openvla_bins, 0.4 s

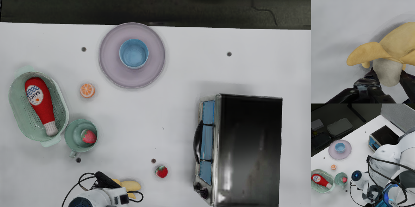R -149 350 1002, 11 22 97, 82 52 -21, 30. Camera 1061, 3 -5 -100

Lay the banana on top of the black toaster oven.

126 125 114 128 128 128 0
